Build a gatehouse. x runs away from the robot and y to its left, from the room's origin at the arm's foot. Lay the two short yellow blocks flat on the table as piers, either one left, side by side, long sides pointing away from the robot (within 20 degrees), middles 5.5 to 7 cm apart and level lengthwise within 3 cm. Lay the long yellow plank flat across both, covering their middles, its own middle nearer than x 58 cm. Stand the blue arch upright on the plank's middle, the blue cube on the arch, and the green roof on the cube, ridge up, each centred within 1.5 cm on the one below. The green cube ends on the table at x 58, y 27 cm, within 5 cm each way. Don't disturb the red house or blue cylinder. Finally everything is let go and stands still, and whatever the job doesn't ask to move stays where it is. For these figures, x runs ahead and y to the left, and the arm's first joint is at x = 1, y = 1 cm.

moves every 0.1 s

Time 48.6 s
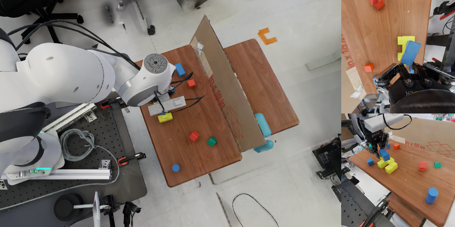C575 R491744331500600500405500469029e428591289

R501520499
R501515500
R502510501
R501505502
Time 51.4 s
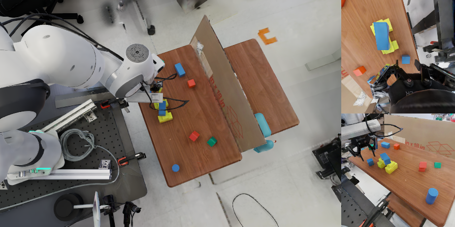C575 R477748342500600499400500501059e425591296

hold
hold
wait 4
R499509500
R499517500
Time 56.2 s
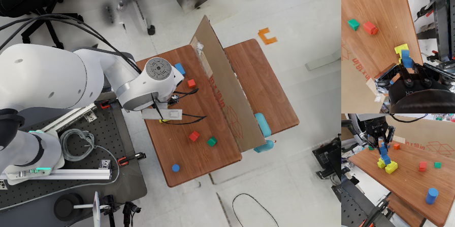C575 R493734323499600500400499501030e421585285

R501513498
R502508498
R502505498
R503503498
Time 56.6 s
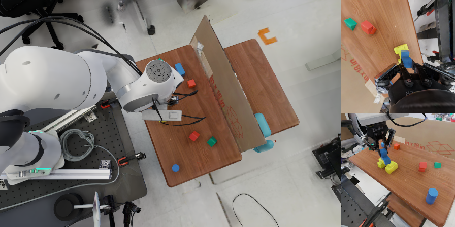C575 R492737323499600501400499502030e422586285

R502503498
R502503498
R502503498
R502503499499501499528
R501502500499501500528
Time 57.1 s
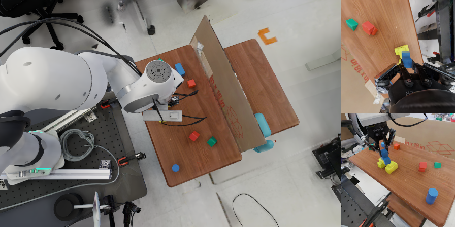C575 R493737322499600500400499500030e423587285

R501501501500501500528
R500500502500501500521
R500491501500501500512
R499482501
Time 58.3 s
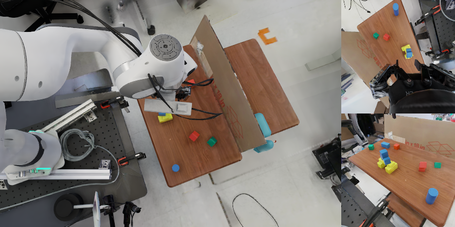C575 R501704319503600498401503510058e404577282

R557517458502519504500
R562534460502519504500
R563545464501519504500
R564550467501519504500
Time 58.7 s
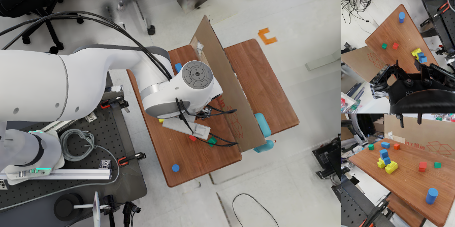C575 R520710304501600498405502532058e419584279

R563554470501519503500
R562556471502519502500
R559560473502519501500
R556564475502519500500
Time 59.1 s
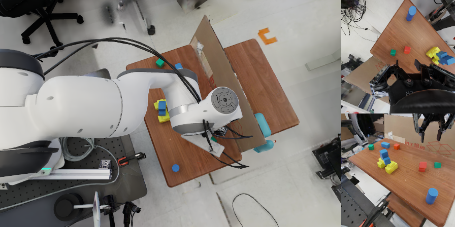C575 R536726295500600498413501550058e436598278

R548568480502519500500
R541570484502520500500
R530559491502518500500
R521547497502515500500
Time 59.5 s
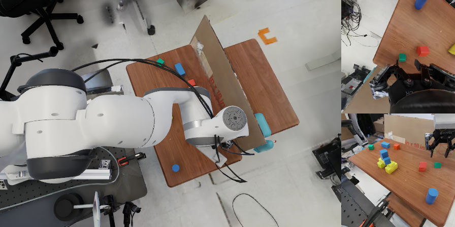C575 R545746289499600498424501565058e447613277

R514527501502510500500
R510511504502506500500
R507501504502504500500
R504497503502502500500
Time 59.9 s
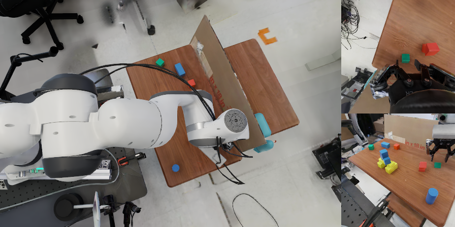C575 R548751289500600498428501569058e450619278

R502497502
R500498501
hold
hold
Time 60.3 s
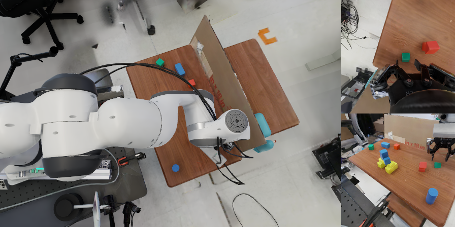C575 R548751289500600499429501571058e450619278

hold
hold
hold
hold
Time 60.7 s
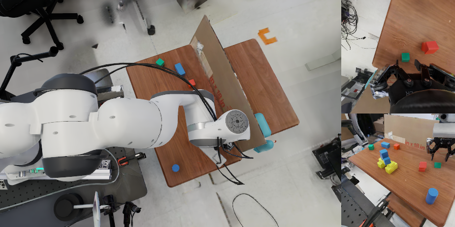C575 R548751289499600499429500571058e450619278

hold
hold
R499506500
R499512500
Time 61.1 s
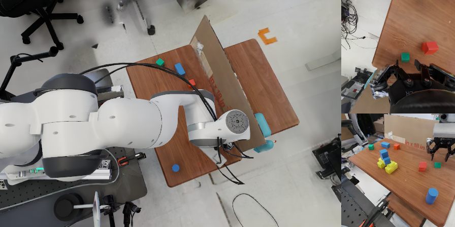C575 R548751289499600499428500570058e450619278

R499515500
R500516500
R502514500
R504511500
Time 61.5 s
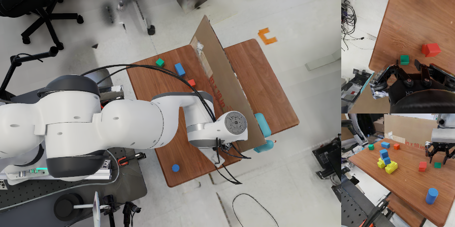C575 R546755289497600499428499570058e451621278

R505507500
R506504500
R506503500
R506502500
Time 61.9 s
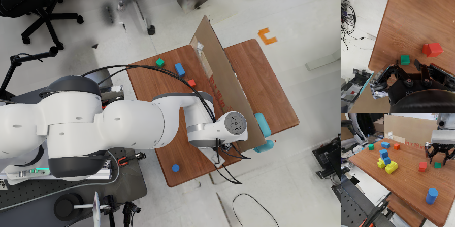C575 R547756289498600500428499570058e452622278

R504503500500501498460
R502502500500501499460
R501502500500501499460
R501501500500501500460
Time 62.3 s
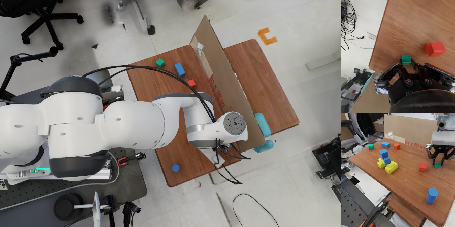C575 R548757289499600500429500570032e452623278

R500500500500501500464
R499500500500501500471
R499491500500501500471
R499482500500501500471
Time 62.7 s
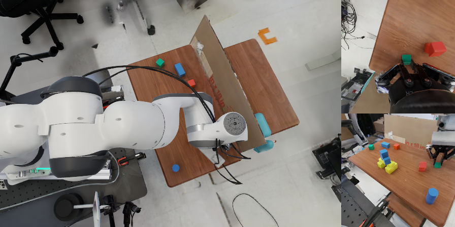C575 R548757289499600500429500570028e452623278

R496460502500504500490
R491439503500508501490
R471430513500515502490
R450428523500520503490
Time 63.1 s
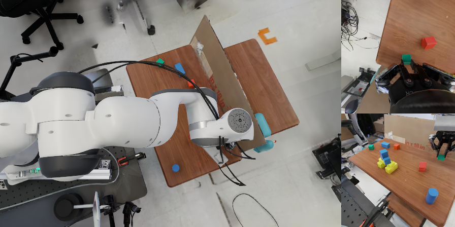C575 R551746290502600500433501574028e449617278

R429439533500524503490
R415449538499526503490
R407460538499527503490
R406466536499527502490
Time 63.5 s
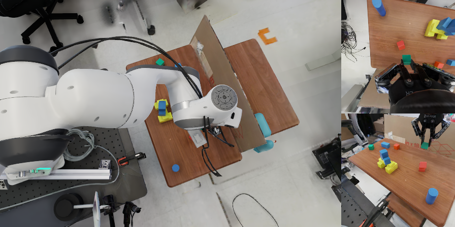C575 R536731302500600501452499588028e438601283

R405473535499527501490
R406476534499527500490
R409481533499527500490
R411485532499527500490
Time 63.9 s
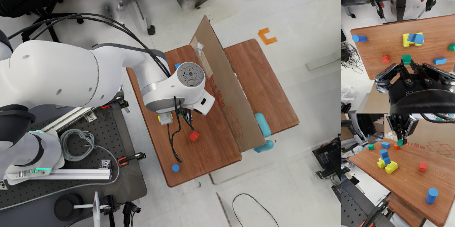C575 R511726317499600501480499598028e424588288

R427491523499524500490
R442496514500521500490
R462497503500515500490
R476497496500509500490
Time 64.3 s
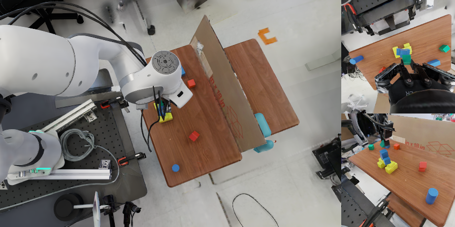C575 R497726324499600501498499600028e416583290

R485496494499505500490
R488495495499503500490
R489495497
R489495498
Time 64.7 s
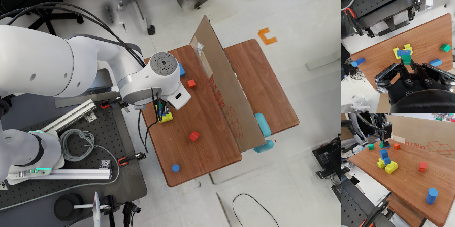C575 R496726323499600500501500600028e415583290

R490495498
R492495498
R496497498
R499499498
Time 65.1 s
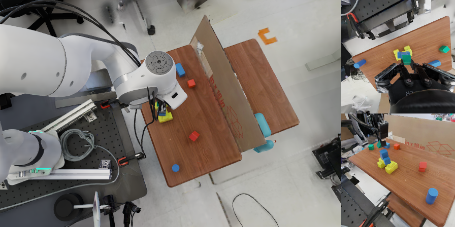C575 R494724323499600500502500600028e413582289

hold
R502502499
R502502500
R502502500
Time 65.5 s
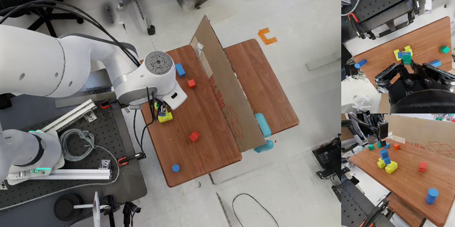C575 R494724322499600500502500600028e413581289

R502502500
R502502501
R502502501
R502502501
R502502501
R502502501
R502501501
R502501501
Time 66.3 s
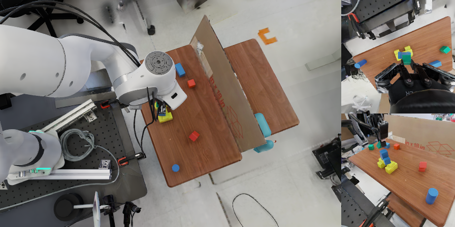C575 R493725322499600500501500600028e413581289

R502500501
hold
hold
hold
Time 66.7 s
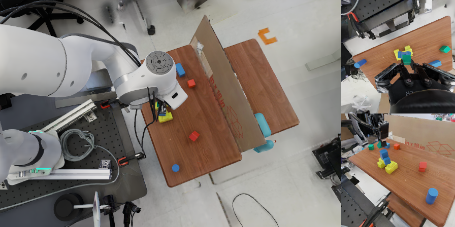C575 R494725322499600500501500600028e413582289

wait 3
R500508500
R501516500
R501520500
R502521500
R502516500
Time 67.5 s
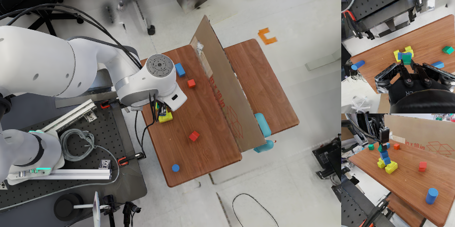C575 R494729322499600500501500600028e416583290

R503510500
R503504500
R501502500
hold
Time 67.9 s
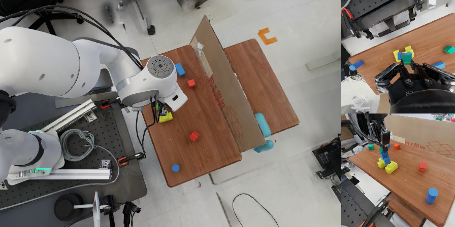C575 R494731322499600500501500600028e418584291

hold
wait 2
R500501499500500500530
R500501499500500500530
R500501499500500500530
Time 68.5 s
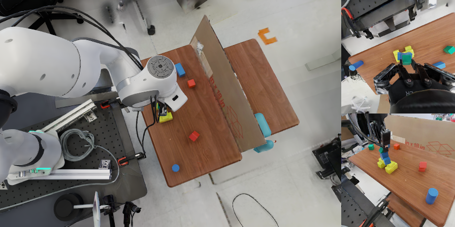C575 R494732322499600500501500600040e418585291

R500500499500500500521
R500491500501500500512
R500482500
R495464499
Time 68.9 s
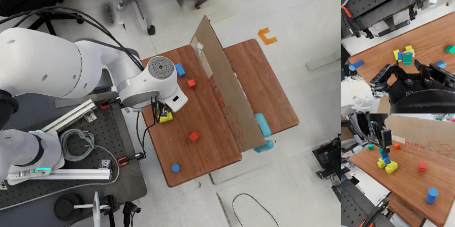C575 R495731322500600500502500600058e417584290

R489448498
R474438494
R462435489
R457453488
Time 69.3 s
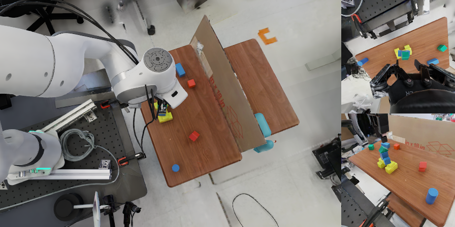C575 R493718322500600500502500600058e409579287

R458472487
R467487491
R475495494
R483496497
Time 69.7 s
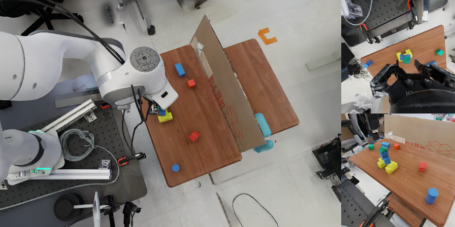C575 R486714319500600500501500600058e401576284

R488495498
R490494499
R491493499
R492493500
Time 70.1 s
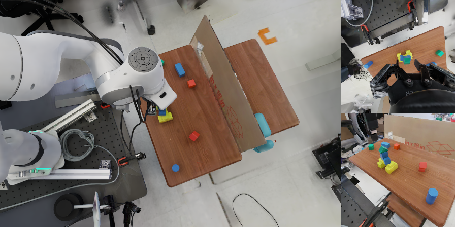C575 R485714319500600500501500600058e400575284

R493494500
R495496500
R497499500
hold
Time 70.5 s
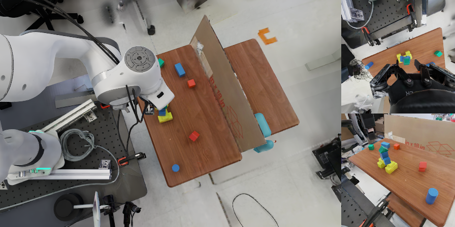C575 R484712319500600501502499600058e398575283

hold
R501502500
R502502500
R502501500
R502501501
R502501501
R502501501
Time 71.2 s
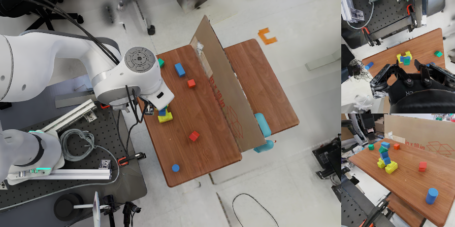C575 R483712319499600501502499600058e398575283

R502501501
R502501501
R502501501
R502501501
R502501501
R502501501
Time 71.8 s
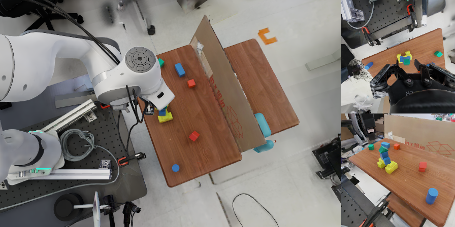C575 R484712319499600501501499600058e398575283

hold
hold
hold
hold
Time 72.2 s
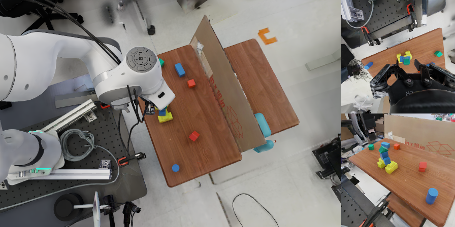C575 R484713319499600501501499600058e398575283

hold
hold
hold
hold
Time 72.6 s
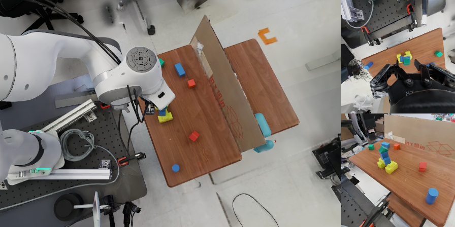C575 R484713319499600501501499600058e398575283

hold
hold
hold
hold
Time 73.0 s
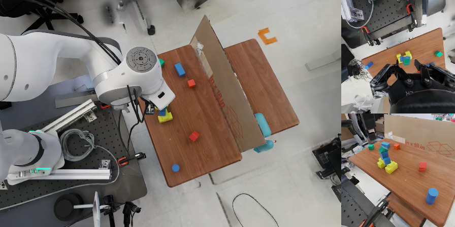C575 R484713319499600501501499600058e398575283

hold
hold
hold
hold
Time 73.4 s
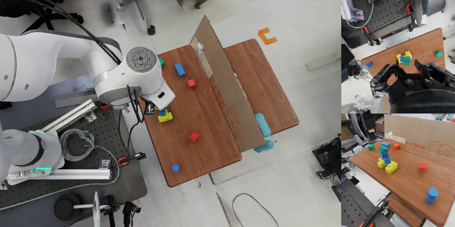C575 R484713319499600501501499600058e398575283

done
